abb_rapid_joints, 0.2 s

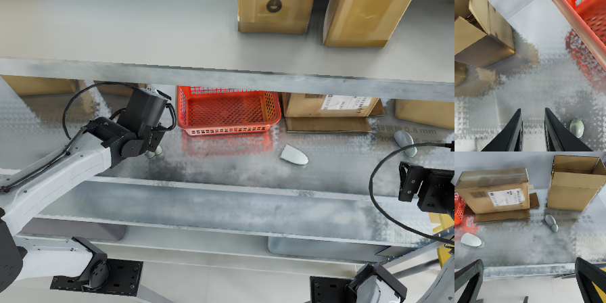R joints -43 40 66 -67 -33 -26, 189 -362 230, 83 -2 -56, -3 -100 1, 98. L joints -27 77 55 -32 -31 4, 340 234 88, 68 23 -69, -17 -87 -45, 25. Camera -93 -14 739, 50 4 -87, 8 -100 0
T_ROB_R: MoveAbsJ [-42.5,40.4,66.1,-67.5,-32.8,-26.4], vmax, fine, tool0;
T_ROB_R: g_MoveTo 98.2;
T_ROB_L: MoveAbsJ [-27.0,76.8,55.2,-32.3,-30.7,4.1], vmax, fine, tool0;
T_ROB_L: g_MoveTo 25.3;

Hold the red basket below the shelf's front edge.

T_ROB_L: MoveAbsJ [-19.6,77.4,62.8,-37.8,-13.2,1.2], vmax, fine, tool0;
T_ROB_L: g_MoveTo 37.9;
